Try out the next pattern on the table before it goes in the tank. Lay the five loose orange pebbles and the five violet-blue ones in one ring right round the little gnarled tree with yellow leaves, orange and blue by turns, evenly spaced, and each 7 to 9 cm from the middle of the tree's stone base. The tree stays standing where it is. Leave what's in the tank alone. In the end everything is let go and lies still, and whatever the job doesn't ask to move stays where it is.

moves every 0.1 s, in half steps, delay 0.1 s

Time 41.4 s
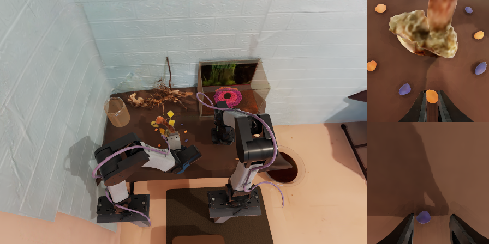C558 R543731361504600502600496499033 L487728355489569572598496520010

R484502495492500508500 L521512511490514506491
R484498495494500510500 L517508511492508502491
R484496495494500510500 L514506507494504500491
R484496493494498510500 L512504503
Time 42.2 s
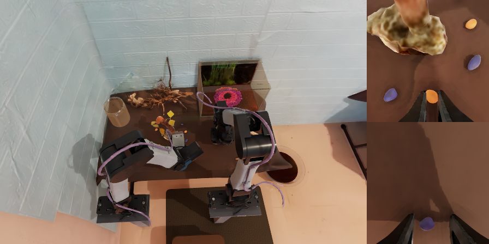C558 R542732361502600500600498499033 L490731356491573568599501512010

R494498494 L504500504
hold
hold
hold
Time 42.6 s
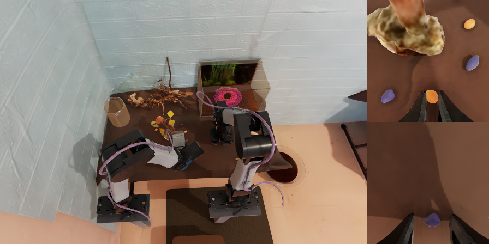C558 R541732361500600498600500499033 L490731357491573567599502512010

hold
hold
R502500502502500498473 L502498502502500500519
R502500502502500498473 L500498502502500500519
R502500502502500498487 L488476491508492502515
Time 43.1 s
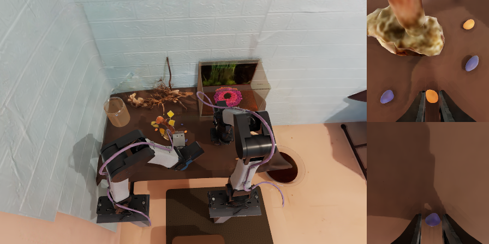C558 R541732361500600498600500499016 L490731357491573568599501512020

R502500502502500500495 L473456481514484505500
R496478494502492506495 L443430470522478507500
R487458489502484510495 L418408466528476505500
R465444482509474514490 L383396471526478503500
